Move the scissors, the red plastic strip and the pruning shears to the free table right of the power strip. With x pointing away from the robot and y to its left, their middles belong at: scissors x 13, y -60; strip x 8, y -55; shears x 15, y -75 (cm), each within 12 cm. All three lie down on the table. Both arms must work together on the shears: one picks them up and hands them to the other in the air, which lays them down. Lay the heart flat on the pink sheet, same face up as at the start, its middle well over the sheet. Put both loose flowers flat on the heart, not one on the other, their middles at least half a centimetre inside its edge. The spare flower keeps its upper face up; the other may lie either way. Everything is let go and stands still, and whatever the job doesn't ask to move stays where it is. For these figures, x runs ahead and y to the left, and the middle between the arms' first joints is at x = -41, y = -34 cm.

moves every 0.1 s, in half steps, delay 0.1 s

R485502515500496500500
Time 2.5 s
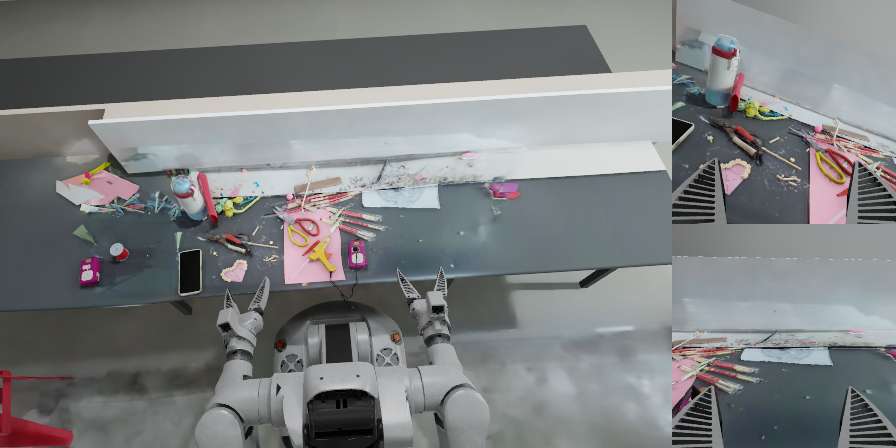C562 R560797363497537593600499504119e546759200 L429799358492534594594470519119e454758193

R468506530498492500500
R452506544498488500500
R445502553498486500500
R447500553498486500500
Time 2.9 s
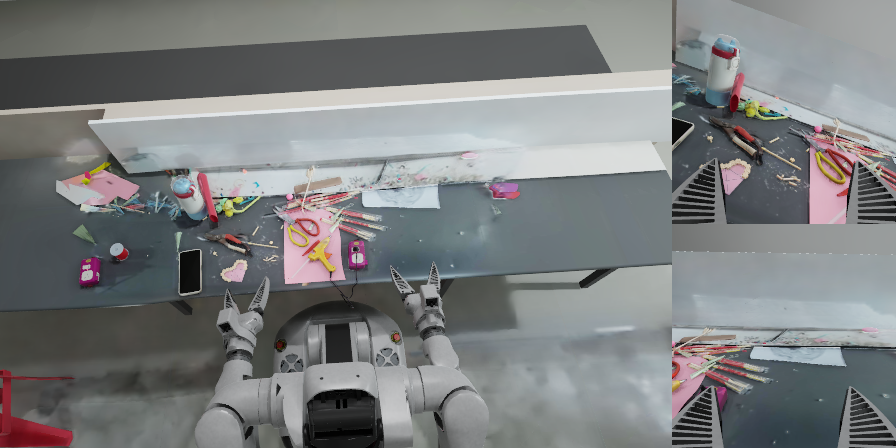C562 R554799368492539592600499509119e549768205 L429799358492534594594470519119e454758193

R447500553500486498500
R445500555500486498500
R443506555498486500500
R443504555498486500500
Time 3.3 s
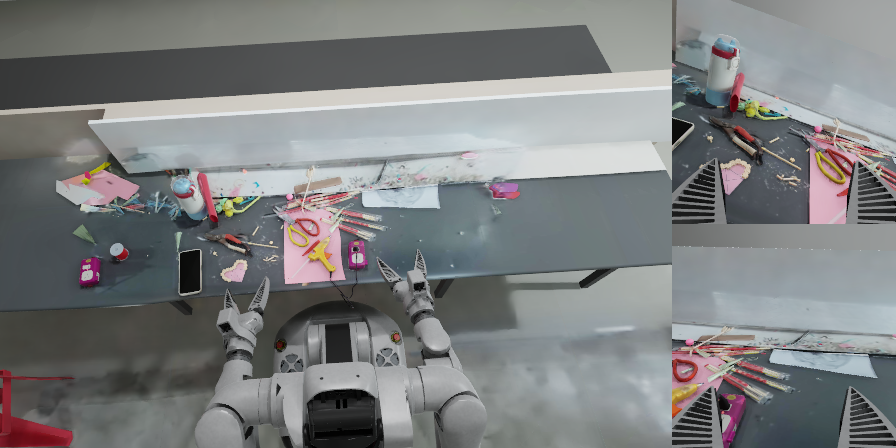C562 R543800378484540590598499518119e554783219 L429799358492534594594470519119e454758193

R443504555498486498500
R443506555498486498500
R441508553496484498500
R439510549494484498500
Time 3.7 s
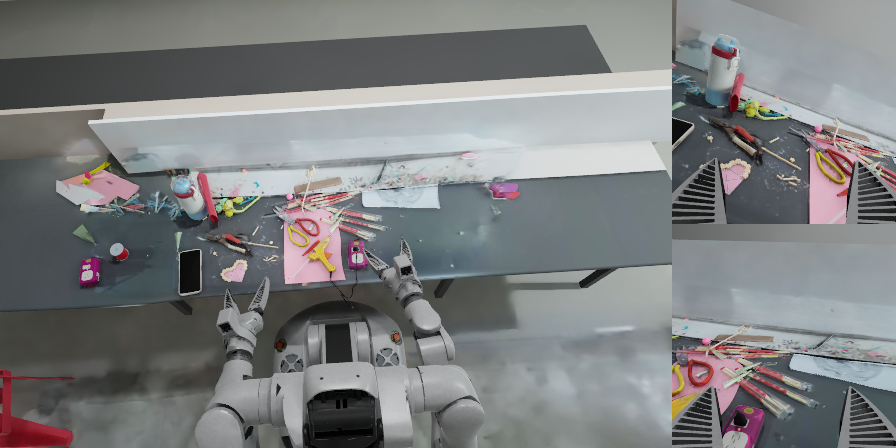C562 R533802389476543587596498528119e556794237 L429799358492534594594470519119e454758193

R439508549492484496500
R438512547490484496500
R438512545490486494500
R438514543490486494500
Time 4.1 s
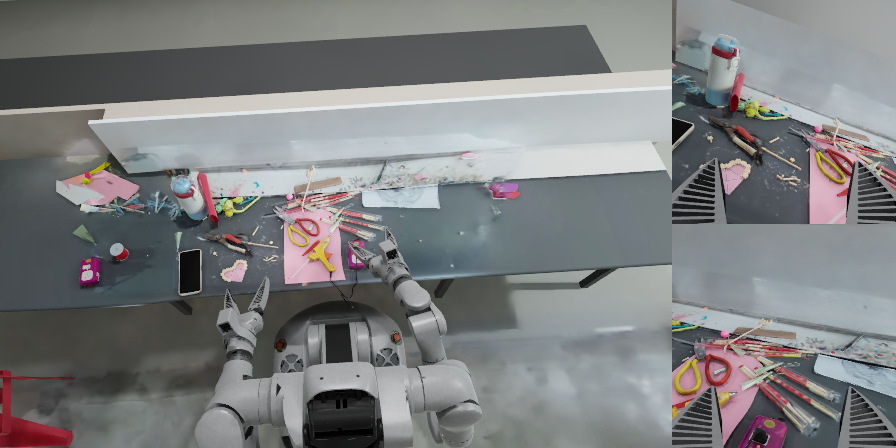C562 R520806397468549581593498538119e558800257 L429799358492534594594470519119e454758193

R440516541488484491500
R438520537487484489500
R444520537485486487500
R452524538481488483495e603450677
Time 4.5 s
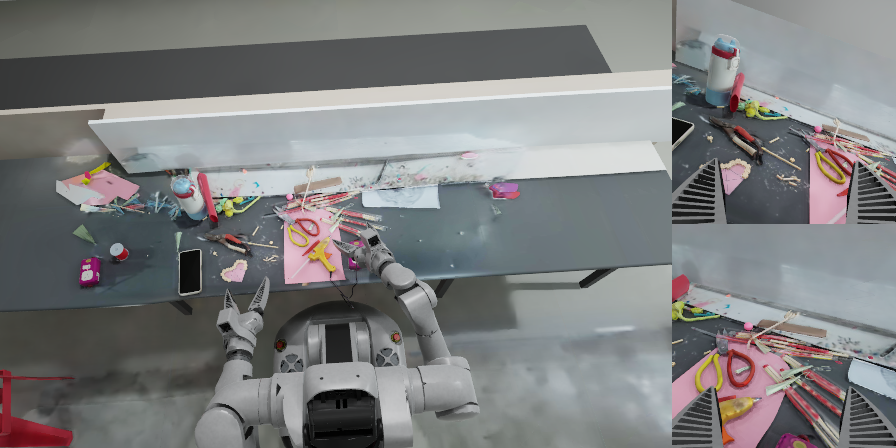C562 R507810403461556573588498548119e561800277 L429799358492534594594470519119e454758193

R446530537477484479495e581434690
R452530540477484477500e555428681
R454528548475486475500e529418680
R455524556477486475500e504412666
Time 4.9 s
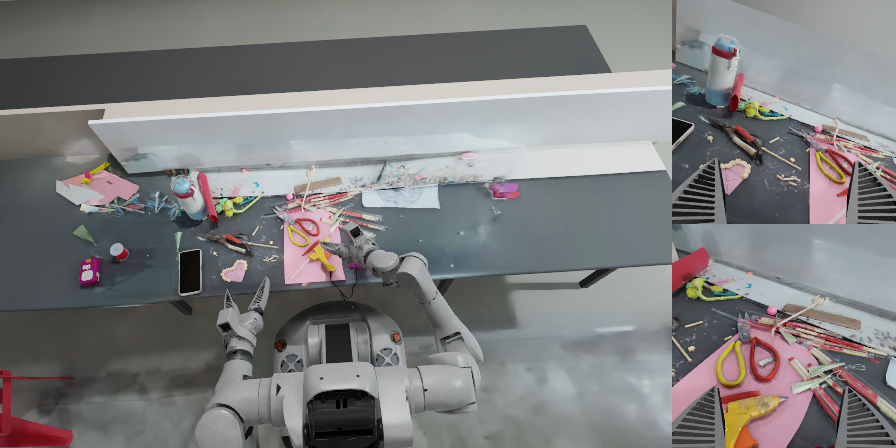C562 R495815404458565564583498556114e571795296 L429799358492534594594470519119e454758193

R467508556485490481500e488426624
R465500552489492487495
R446514535485488487495
R445514523485486489500e464432578
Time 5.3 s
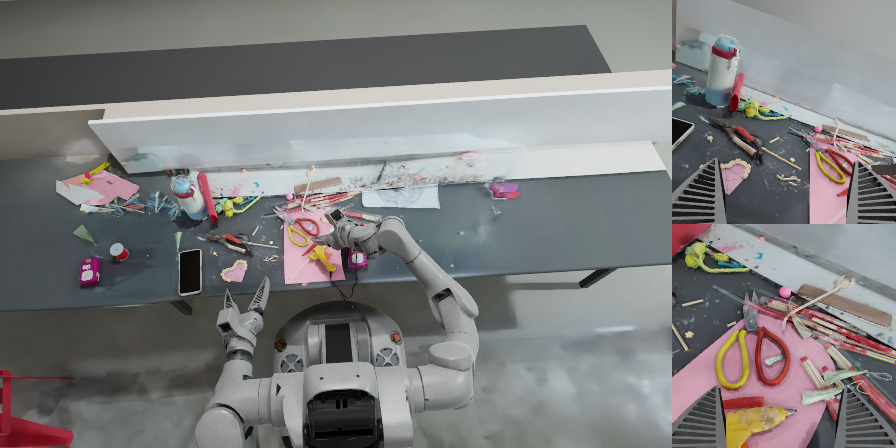C562 R485822412463580547576496565110e568780323 L429799358492534594594470519119e454758193

R455504526489490489500e471432569
R461502526490492492500
R463500524492492494500
R471502521494494496500
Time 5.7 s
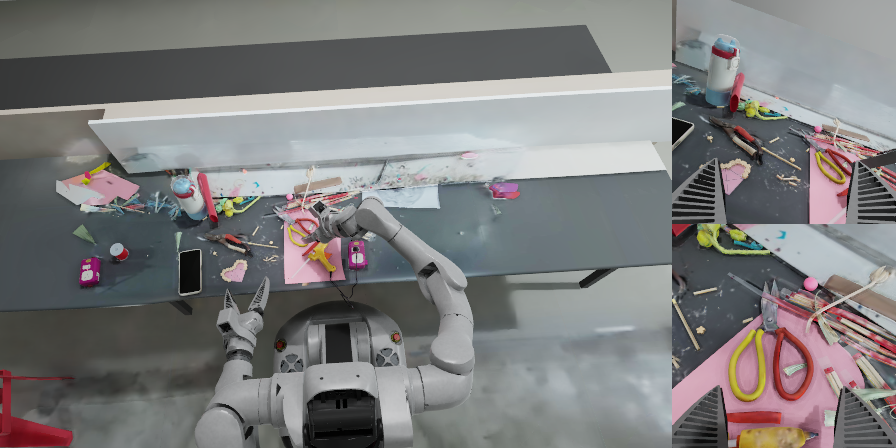C562 R476826415466587536570498571108e561768335 L429799358492534594594470519119e454758193

R475502513494494496500e486452533
R486500509e503458526
R491490518500500498500
R493498514498500498500
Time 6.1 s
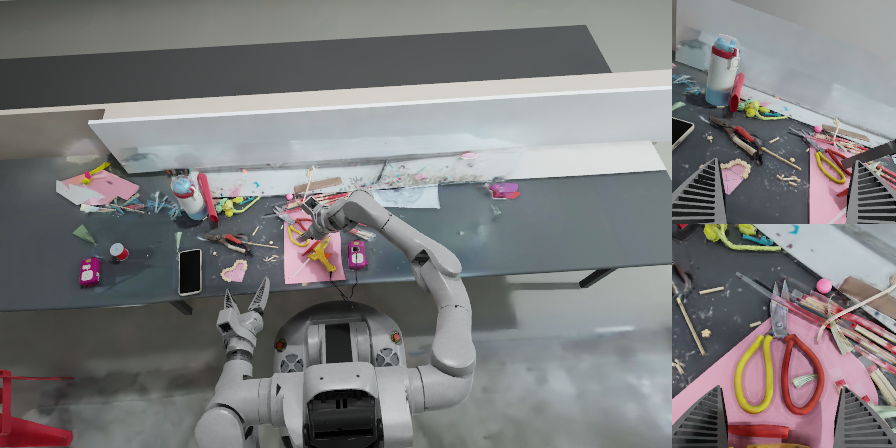C562 R472828417467589532568498574108e558761341 L429799358492534594594470519119e454758193

R486502505e495468518
R490502505498498498500e501464518
R493494516498498498500
R491496514
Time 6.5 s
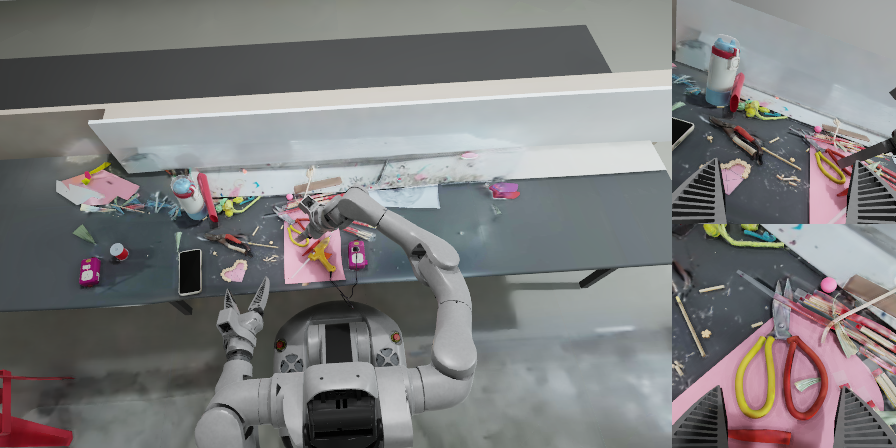C562 R470829417468590529566499575108e557756343 L429799358492534594594470519119e454758193

R490500507498498498500
R494502504e501472512
R498498504e507476510
R501488514
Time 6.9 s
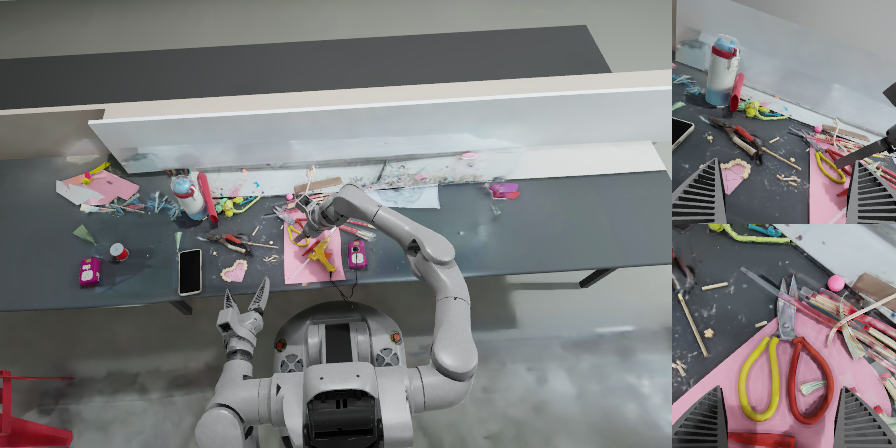C562 R468830417469591527565500576108e555752345 L429799358492534594594470519119e454758193

R500496506
hold
hold
hold
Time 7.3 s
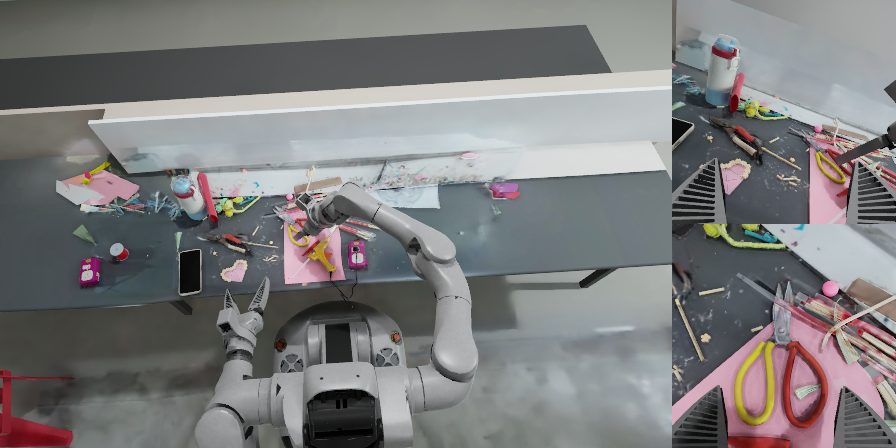C562 R468829418469591528566499575108e555751346 L429799358492534594594470519119e454758193

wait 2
R490510505500500498492
R481520511498500498492
R475526517498498498484
R475526519498498496484
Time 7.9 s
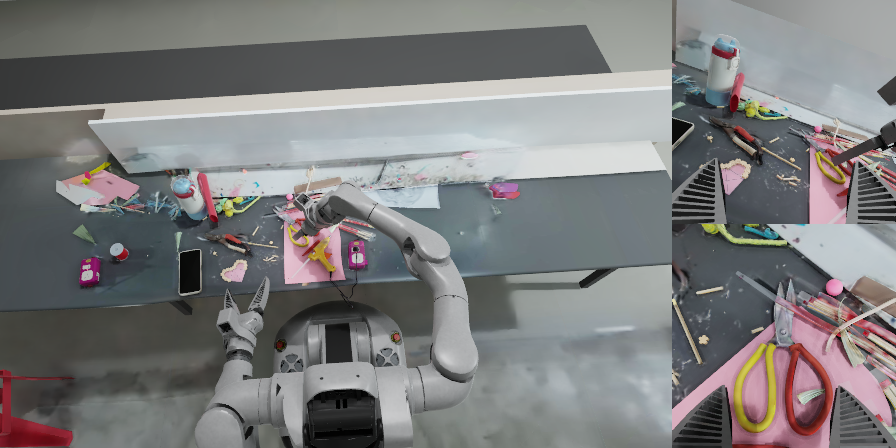C562 R466832419470592527566500576097e551750346 L429799358492534594594470519119e454758193

R479524515500500498484
R481524511500500500484e472490499
R492530508500500498484e482494499
R491520512502500500484
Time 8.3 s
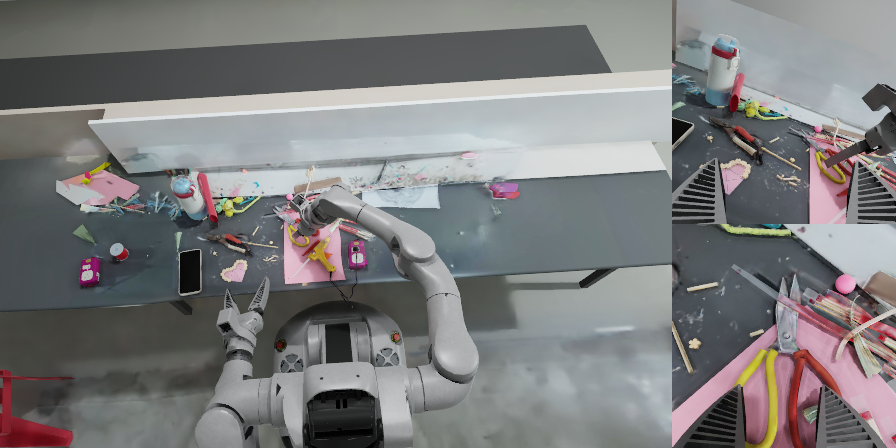C562 R463839421471592525565500576068e544749345 L429799358492534594594470519119e454758193

R492514506500500500484
R498514504500500500488
R498508502
R502504502
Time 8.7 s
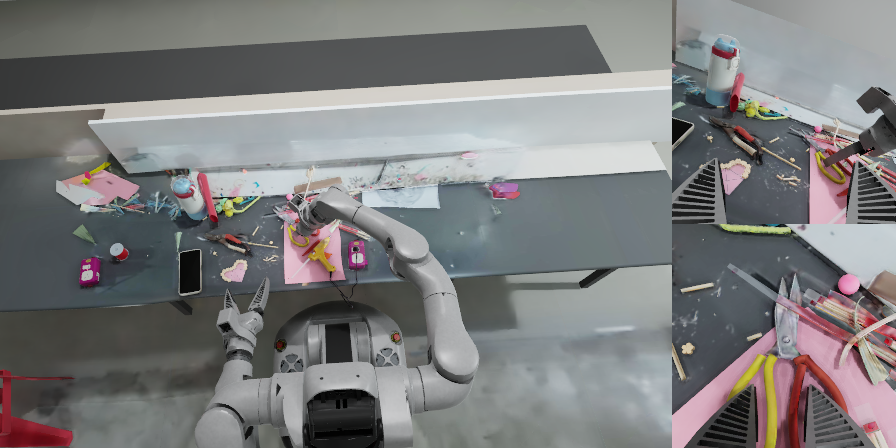C562 R462841422471592525565500576047e542748345 L429799358492534594594470519119e454758193

R504504500
R504504500
R504504500500500498492
R504504500500500498492
R502504498500500500484
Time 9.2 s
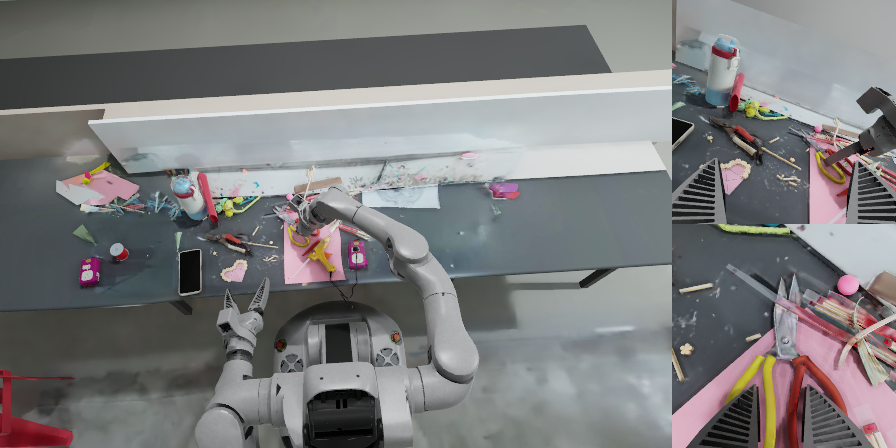C562 R462841423471592526565500576041e542749345 L429799358492534594594470519119e454758193

R502502498500500500484
R502500500500500500484
R502502500500500500492
R500500500500500500492
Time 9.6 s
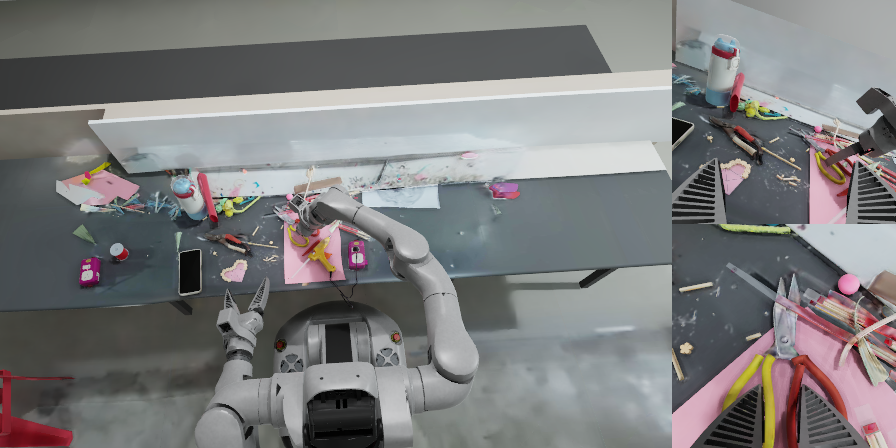C562 R462841423471592526565500576034e542749345 L429799358492534594594470519119e454758193

R502490498496500496492
R504478496494500492490
R513468489493500488490
R519462483491500488490
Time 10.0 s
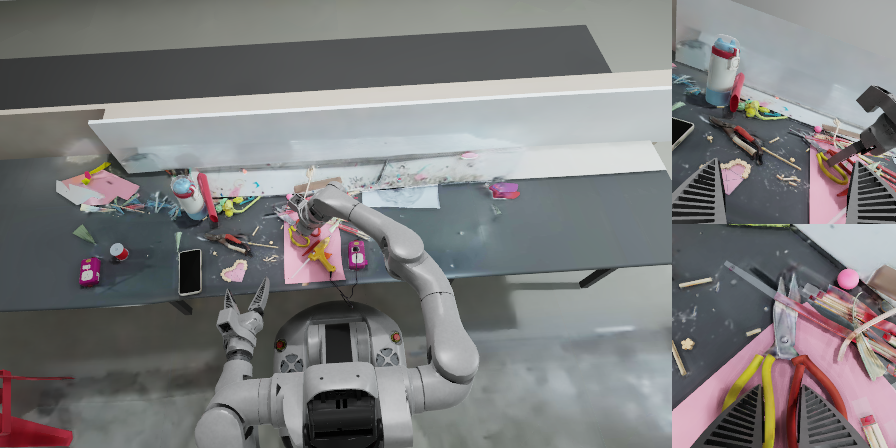C562 R463840422474594523565500576034e539746345 L429799358492534594594470519119e454758193

R531468472492500492490
R538472466494498494490
R546458464e581486520
R544442464500500500490e593484519
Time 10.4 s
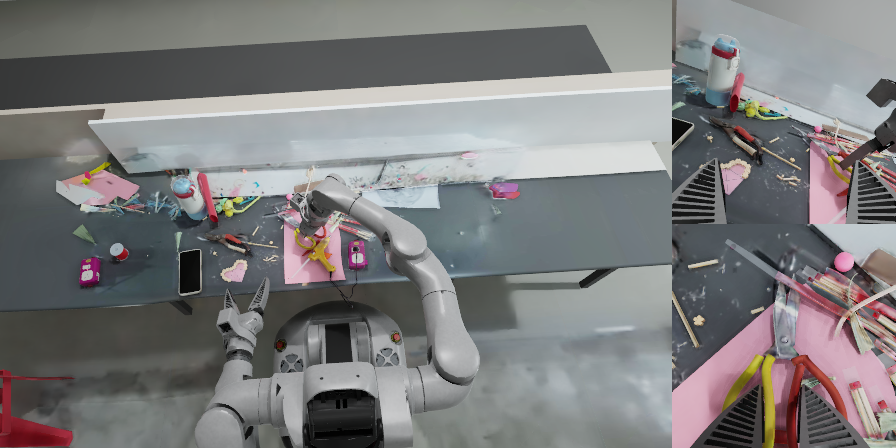C562 R469834415480596517565500576034e541742347 L429799358492534594594470519119e454758193

R539436486506500502490
R528444491506500504490
R512468497
R504488500e516484505
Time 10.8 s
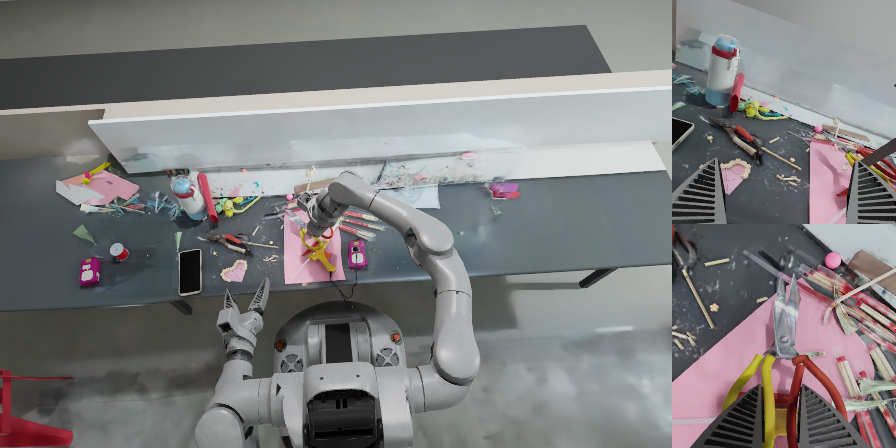C562 R476824411479596519565499576034e554740349 L429799358492534594594470519119e454758193

R498496500e506486504
R494488504
R492490502
R494492502
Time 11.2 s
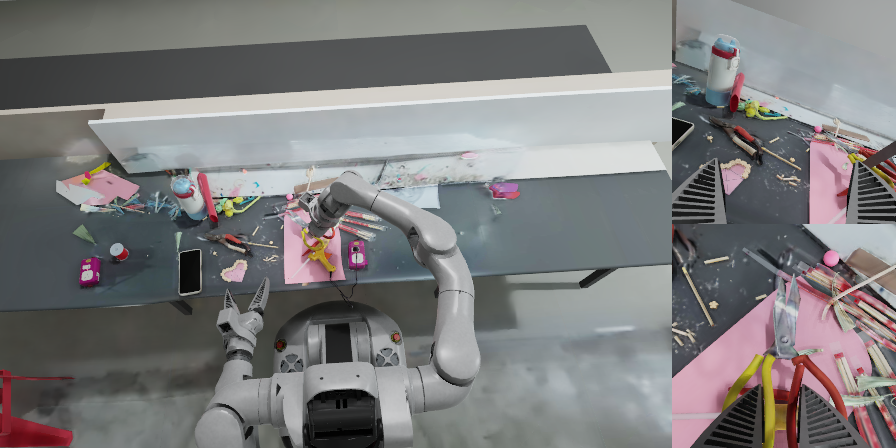C562 R476824410479596519565499576034e556739349 L429799358492534594594470519119e454758193

R496494502
R496496502
hold
hold
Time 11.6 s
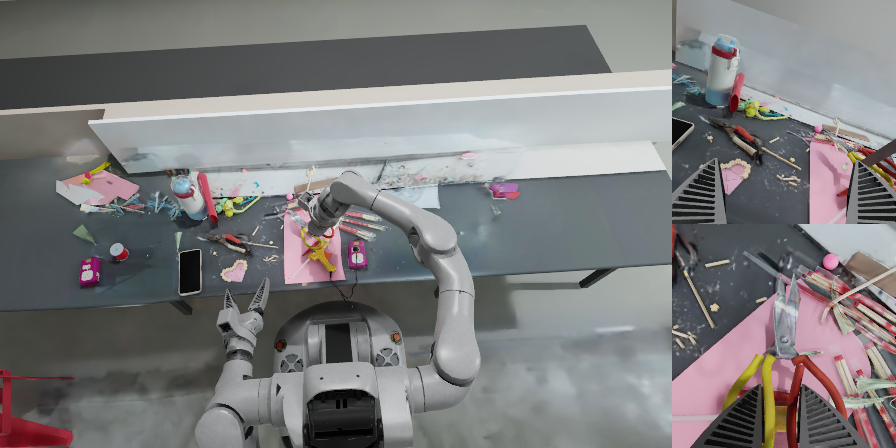C562 R476823411479596520565499576034e556738350 L429799358492534594594470519119e454758193

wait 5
R518486499
R534474498
R558468499
R570468495502502500490e576464498
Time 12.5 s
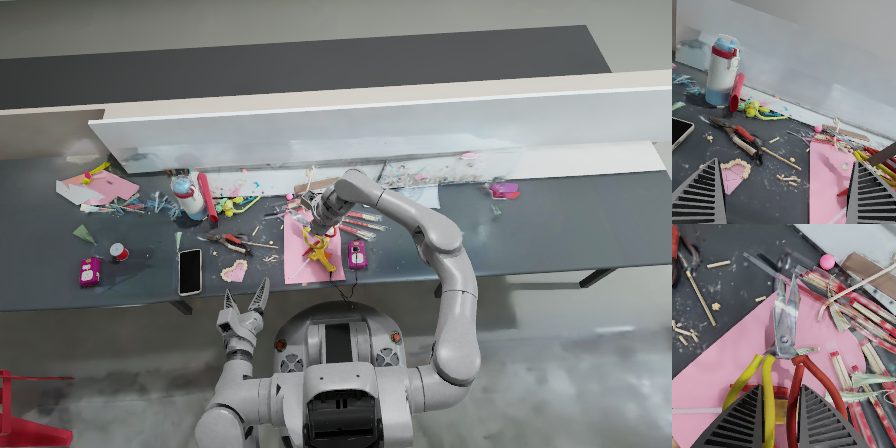C562 R479820410478596519565500576034e560737350 L429799358492534594594470519119e454758193

R572472498502504500490e578458496
R576476506504506500490
R576484500504508500490
R582496494502508500490
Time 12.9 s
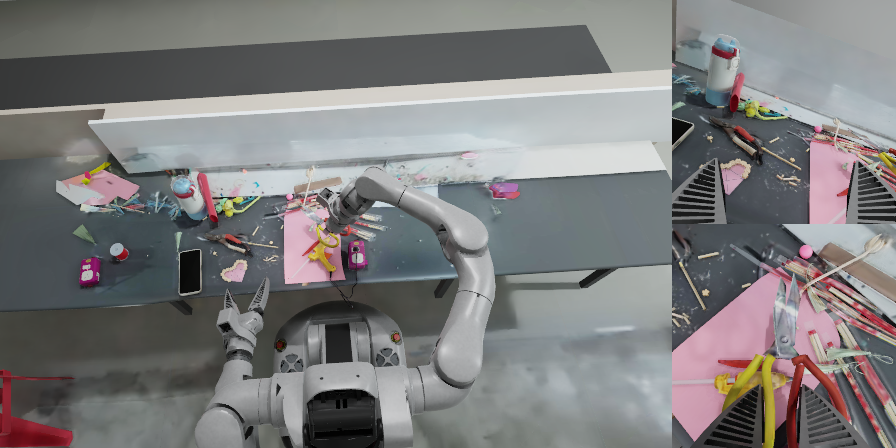C562 R492815409478595521567500574034e574732348 L429799358492534594594470519119e454758193

R582500494502508502490e580486470
R580500494502508502490e580484466
R582496496504508502490
R580498496504508502490
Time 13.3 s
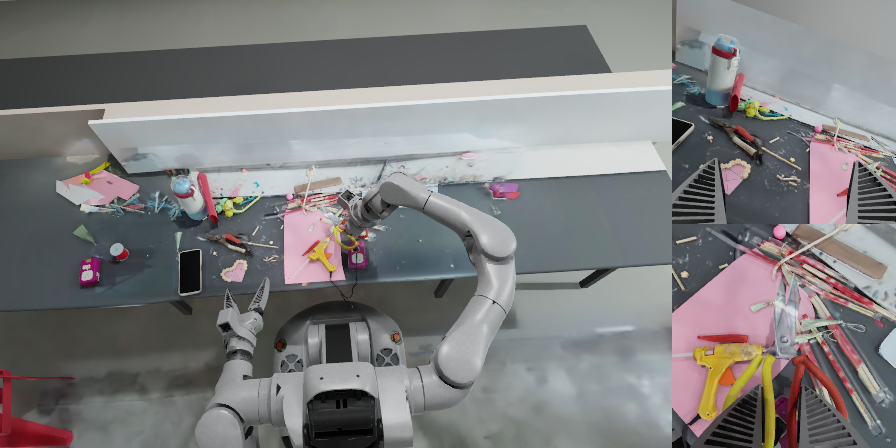C562 R507815407477595523570500571034e589730342 L429799358492534594594470519119e454758193

R582502492504510500490
R580502492502510502490
R579500492502508502490
R580502492502508502490
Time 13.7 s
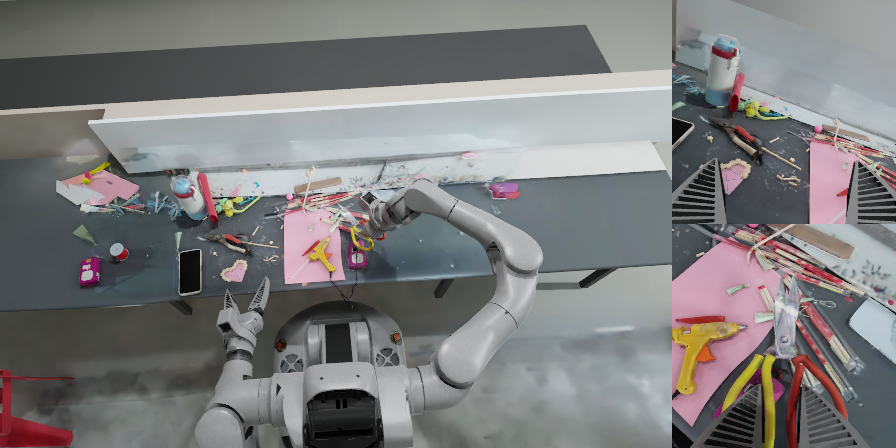C562 R522814406477594526575500567034e601730334 L429799358492534594594470519119e454758193

R581504490502508500490
R583506490502508500490e551494444
R581506490502508502490e547494442
R576502494504508502490
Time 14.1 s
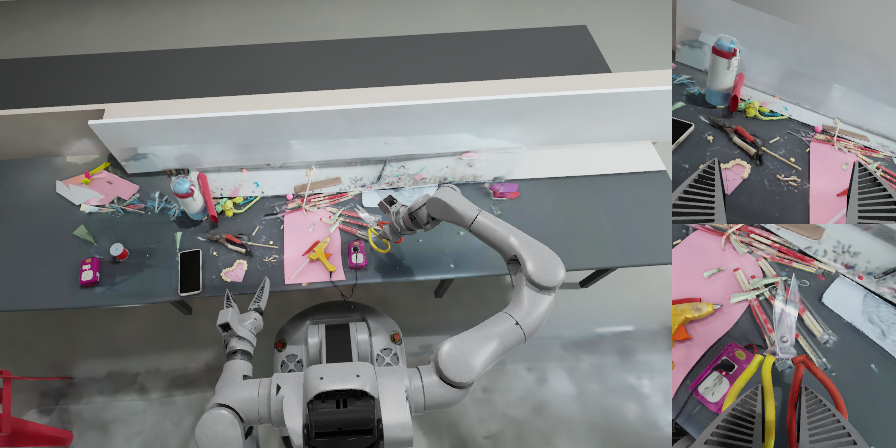C562 R537815404477593528578500563034e610730325 L429799358492534594594470519119e454758193

R576510494504508500490
R575522490502506500490
R563524489500506500490
R557536489
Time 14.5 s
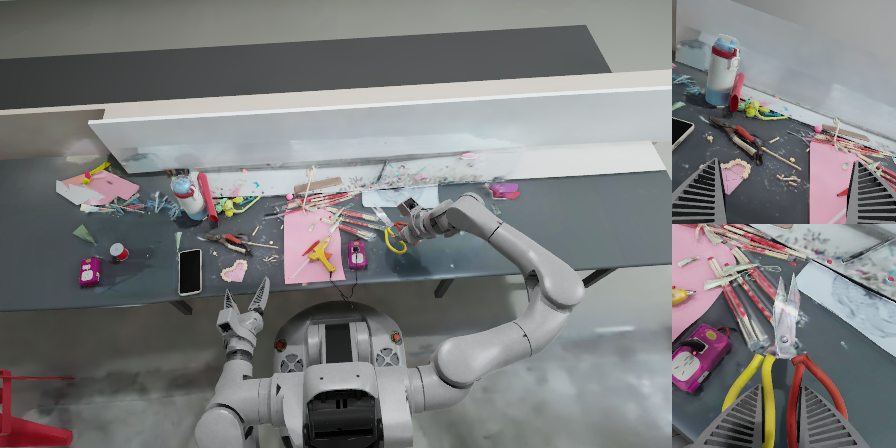C562 R549816403478592531580499560034e617731315 L429799358492534594594470519119e454758193

R557548491500504500490
R543542490
R533548490
R532562494
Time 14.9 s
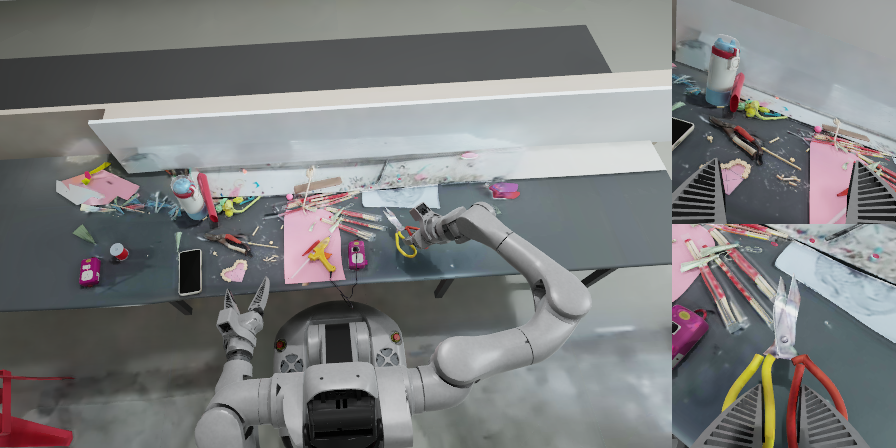C562 R560823403478592532582499558034e620733309 L429799358492534594594470519119e454758193

R526548491
R522548493
R526558497
R520560495
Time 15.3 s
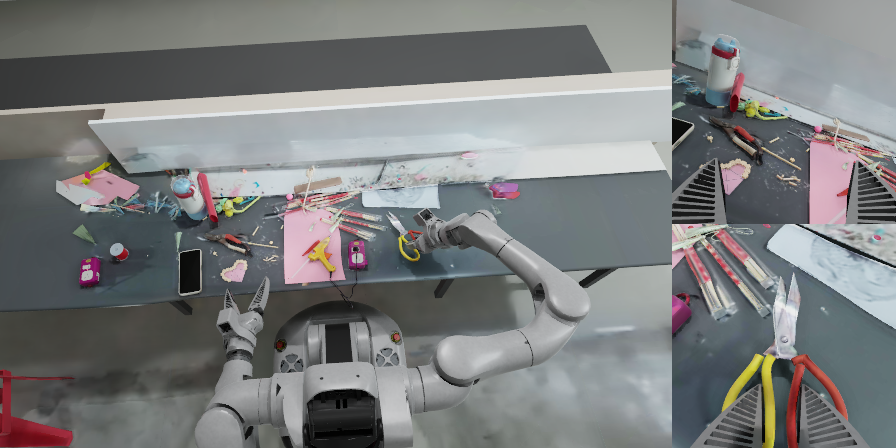C562 R564833402478592532582499558034e620735306 L429799358492534594594470519119e454758193

R508546498
R500532500
R502526498
R502516496500500500515
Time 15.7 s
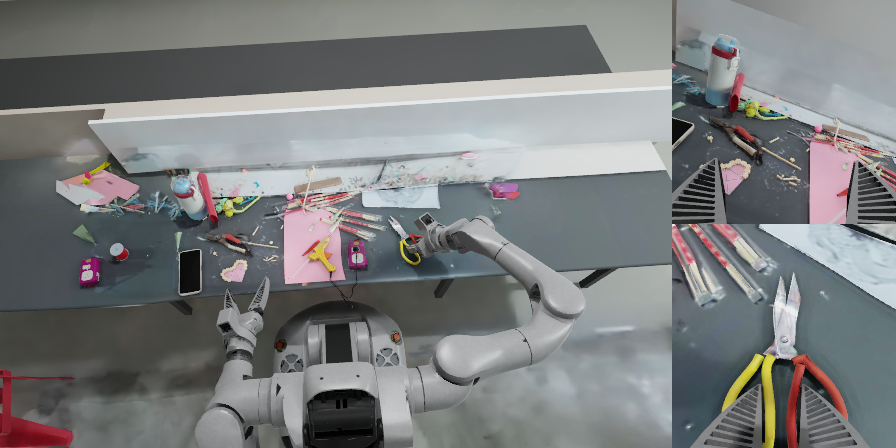C562 R565840403478592532582500557034e620737306 L429799358492534594594470519119e454758193

R502510494500500500515
R504506494500500498512
R504506494
R504506494
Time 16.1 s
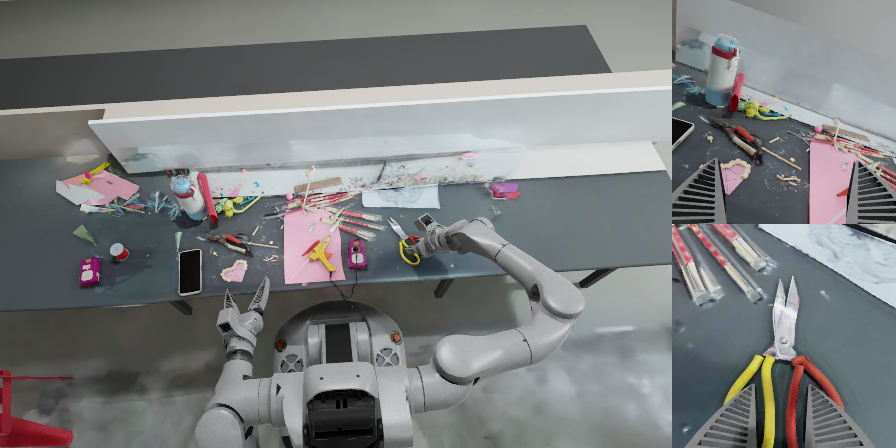C562 R565841403478592533582499557046e620738306 L429799358492534594594470519119e454758193

R504506494
R502506494
R504484492
R506462490
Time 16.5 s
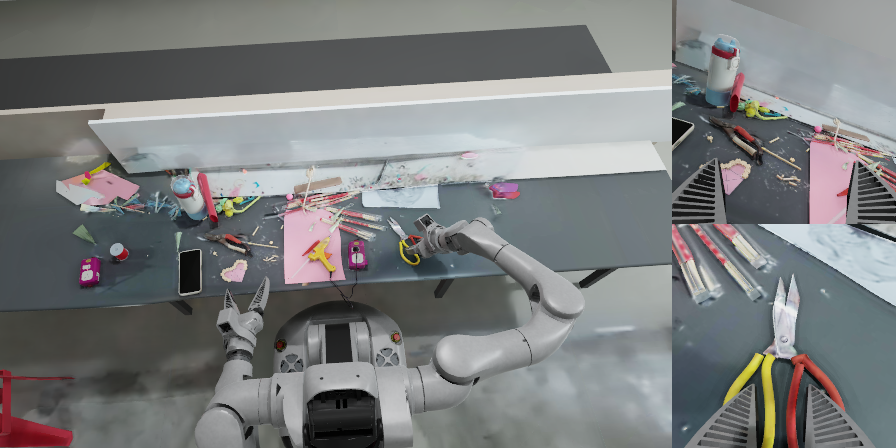C562 R565841402478592532582499557046e620738306 L429799358492534594594470519119e454758193

R506444496
R504440502
R500462502
R498482504
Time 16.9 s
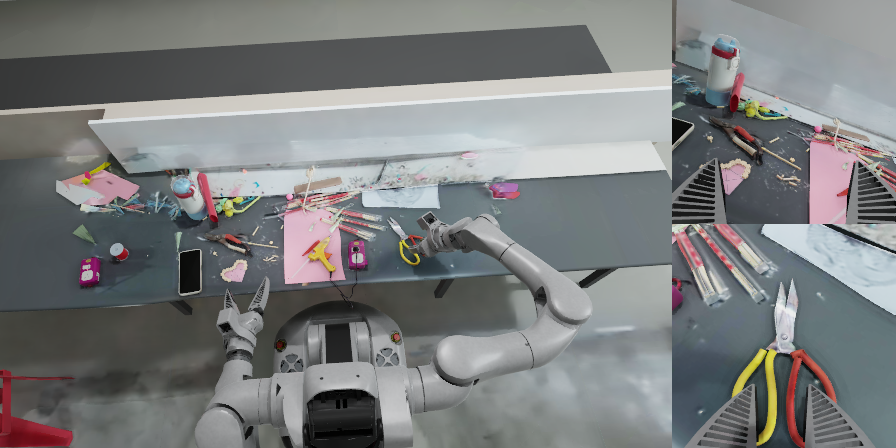C562 R567833400479592532582499557046e621735304 L429799358492534594594470519119e454758193

R498492504
R498492504
R498492504
R498492504
R498494504
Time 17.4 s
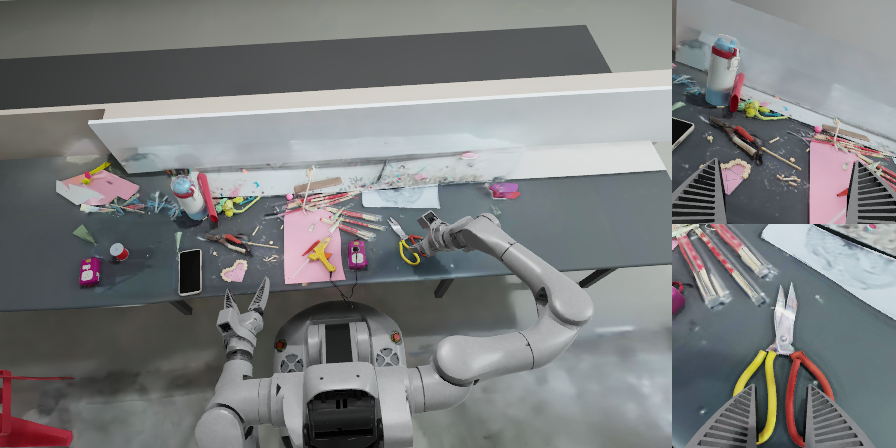C562 R567832401479592532582499557046e622735304 L429799358492534594594470519119e454758193

R498496502
hold
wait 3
R484484503
R468470504
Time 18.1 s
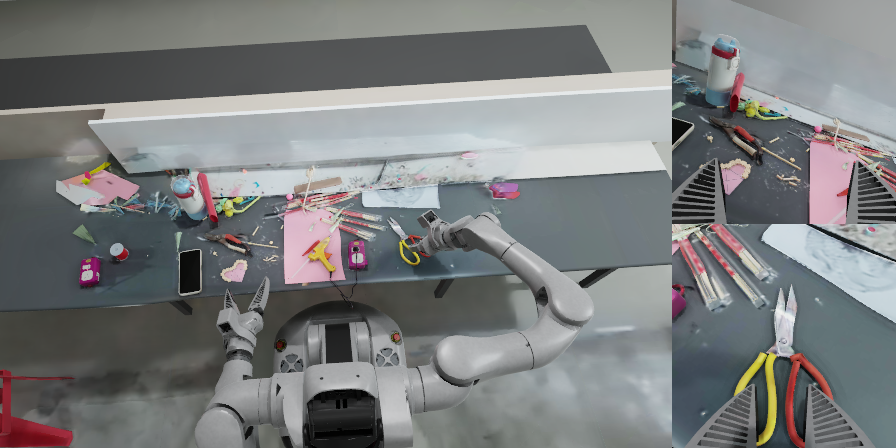C562 R566831401479592532582499557046e621735305 L429799358492534594594470519119e454758193

R441448509
R423436510500498500500
R419450512498494498510
R425470510496492494510
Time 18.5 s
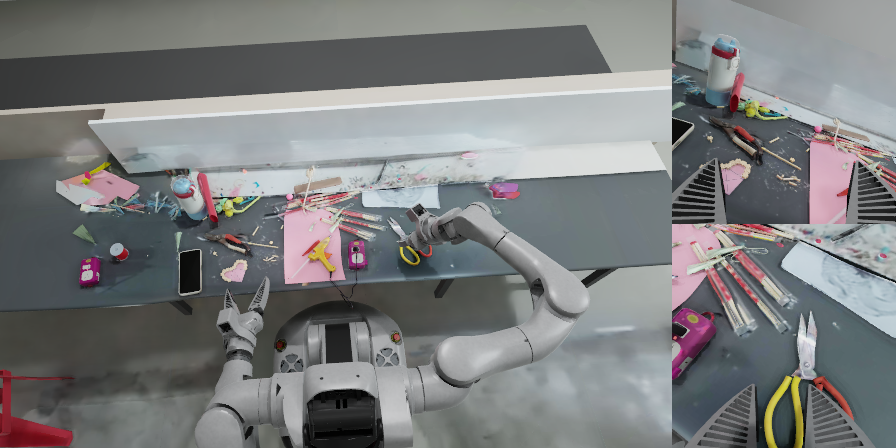C562 R554822402478592531582500557048e619733311 L429799358492534594594470519119e454758193

R429478509496494494506
R456484508
R456492508498496496512
R442496507496494494512
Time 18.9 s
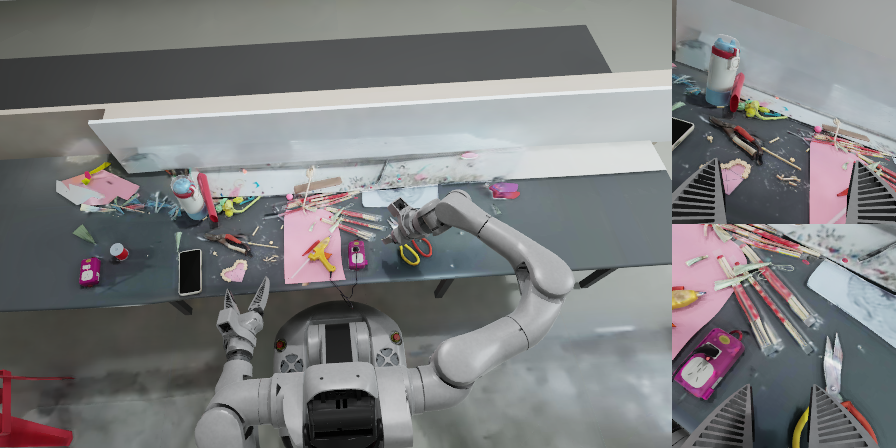C562 R542818402479594528580500560057e612731322 L429799358492534594594470519119e454758193

R426498506496492494507
R454502502496494496500
R454504502496494494512
R442506501494494494512
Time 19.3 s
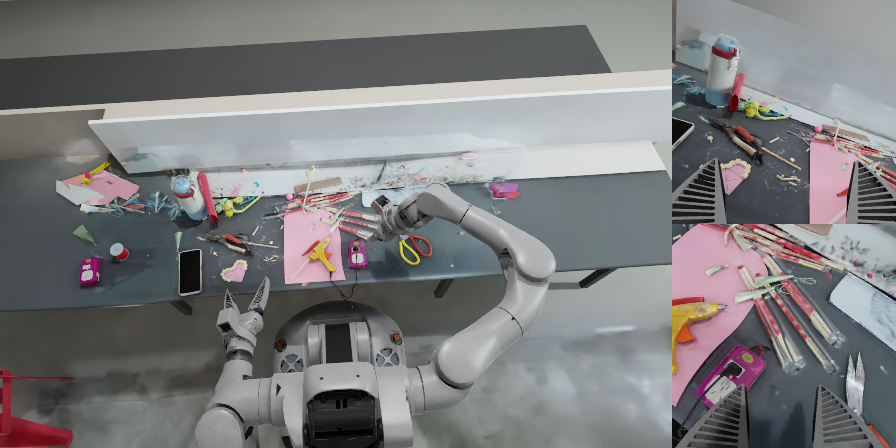C562 R530816403481595525577499563068e604729331 L429799358492534594594470519119e454758193

R426504504494492492508
R456504504496494494500
R454504504496494494513
R444506501494494494512e438474539
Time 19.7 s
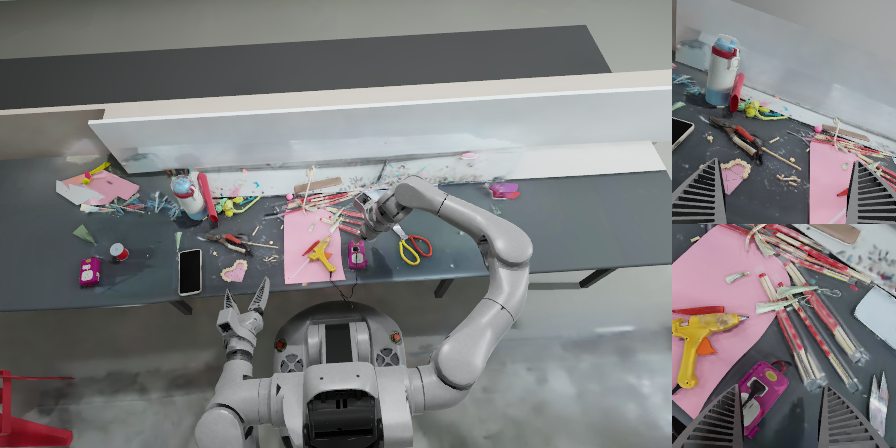C562 R519817404483596521575499566079e594728340 L429799358492534594594470519119e454758193

R426504502494492494507e422470544
R447494511498496496500
R450500507498496496511
R444510503496494494511
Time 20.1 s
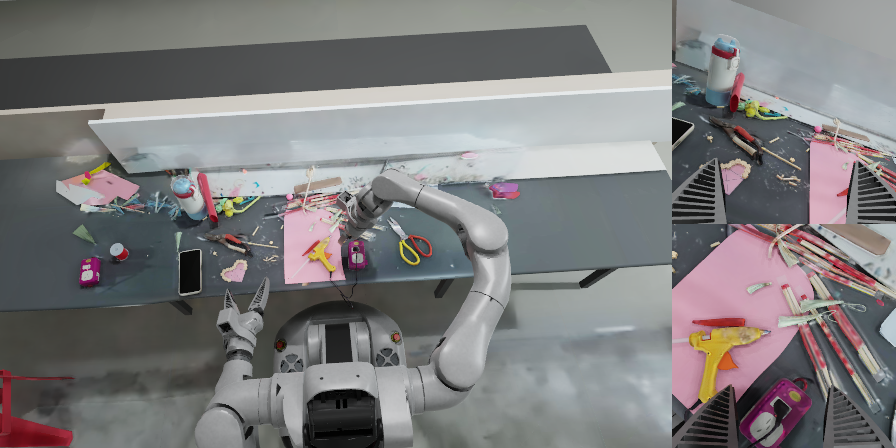C562 R507817404486598517572499569089e582724346 L429799358492534594594470519119e454758193

R428512500494494494507
R454510498496496496500e441480517
R456518498496496496507e445484511
R441516509500498496506
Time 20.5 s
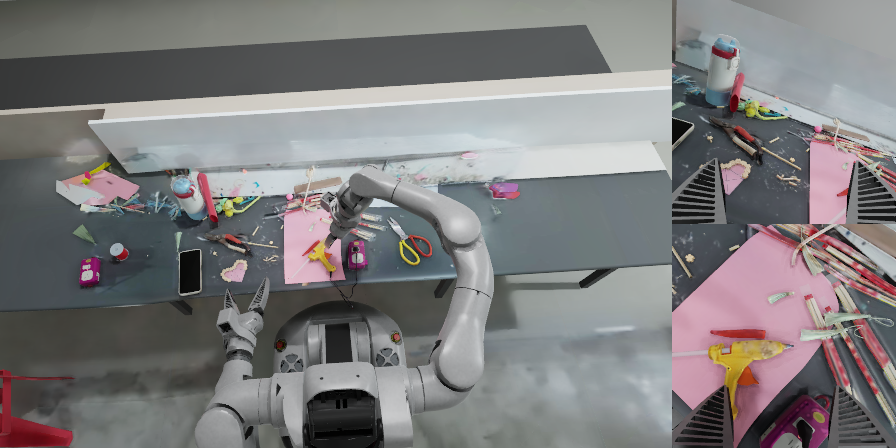C562 R496819403488599512570499572098e569723350 L429799358492534594594470519119e454758193

R428524504500496496500
R456522498
R464528496
R466534500e454504500
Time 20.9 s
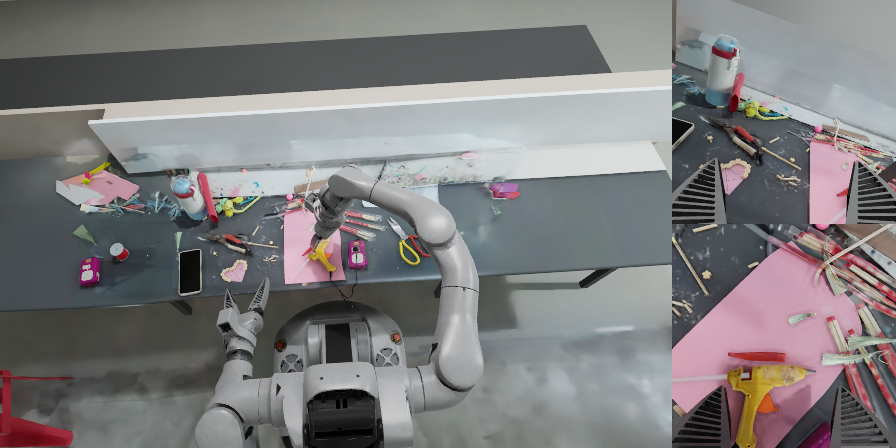C562 R485821404489599512568499573102e558723351 L429799358492534594594470519119e454758193

R462536498e452502498
R464520504
R472516503
R488516501
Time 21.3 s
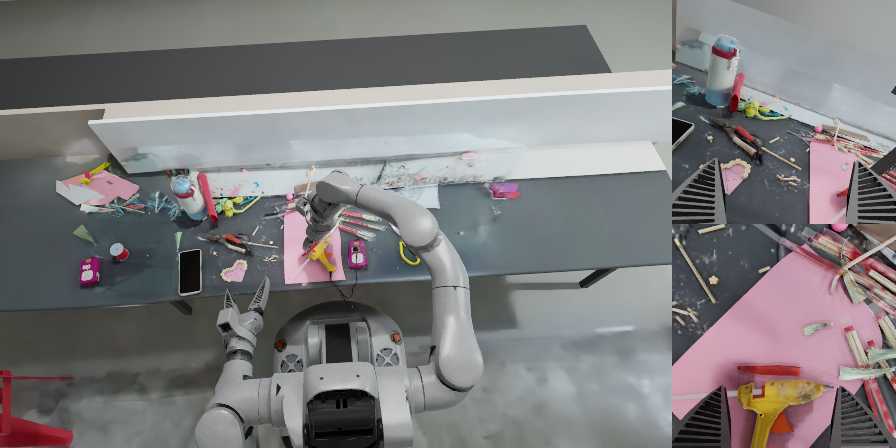C562 R478826404489599512568498573102e550724351 L429799358492534594594470519119e454758193

R492516502
R492516504
R492516504e480496497
R494516504e482492497
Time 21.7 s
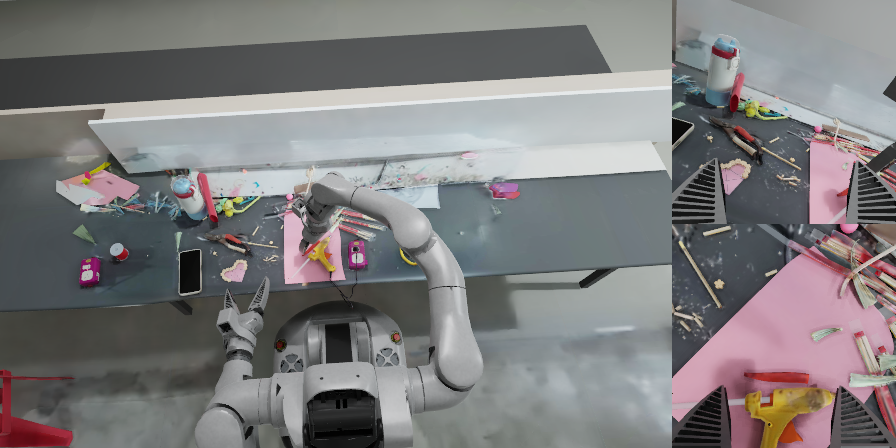C562 R475828403489599511568499573102e547725351 L429799358492534594594470519119e454758193

R490504507
R490506505
R494508504
R494510502
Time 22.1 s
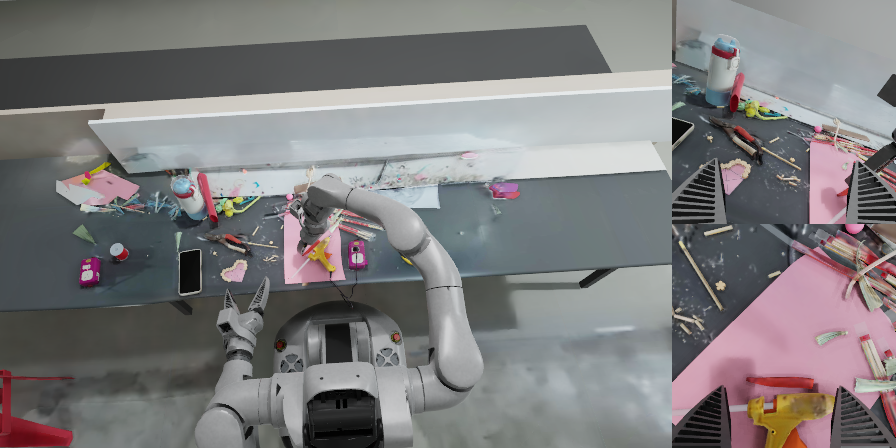C562 R473829403489599512568498573102e544724351 L429799358492534594594470519119e454758193

R498510502
R502508502
R504508504
R504506504e494496500
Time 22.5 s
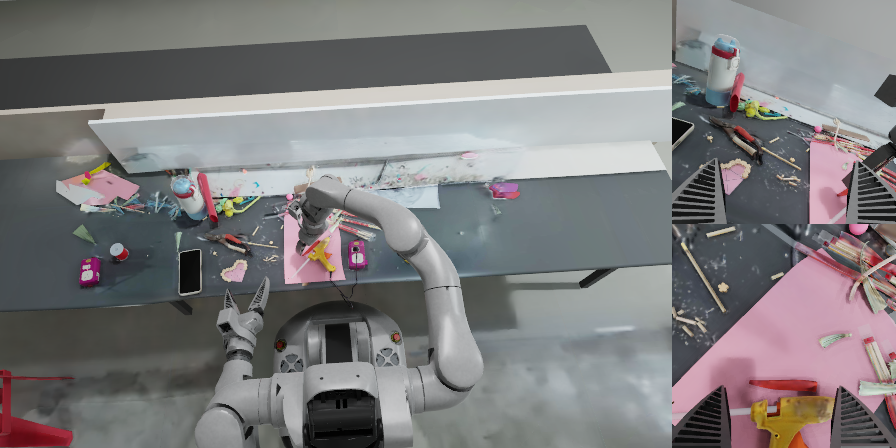C562 R472830403489599512568499573102e543725350 L429799358492534594594470519119e454758193

R506506504
R502500506
hold
hold
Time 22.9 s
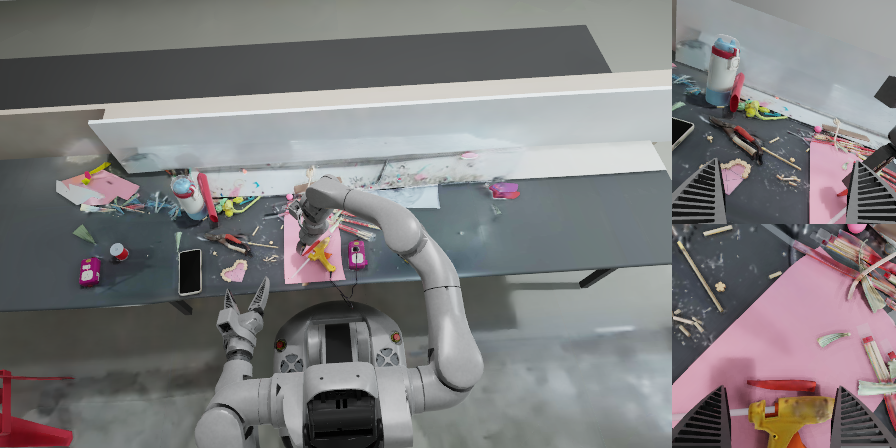C562 R473830404490599512568498573102e543724350 L429799358492534594594470519119e454758193

hold
hold
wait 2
R496518502498502498495
R492536506496504498495
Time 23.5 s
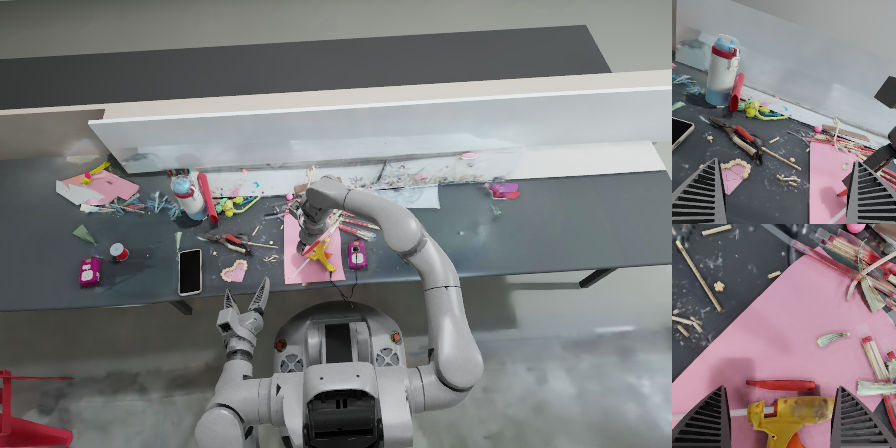C562 R473831404490599512568498573102e543724350 L429799358492534594594470519119e454758193

R496546502496502496494
R500544498
R500538498
R502534500
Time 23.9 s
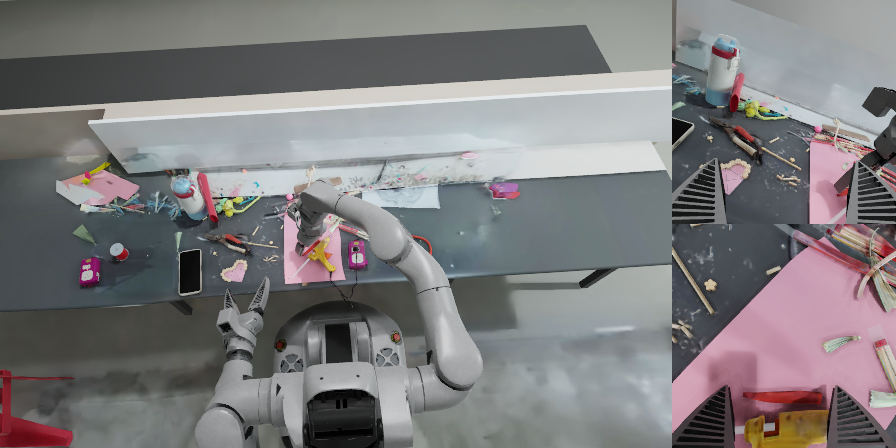C562 R471838405491599511569499572095e536730348 L429799358492534594594470519119e454758193

R502526500
R502520500
R504510502500500500495
R504504502500500500495
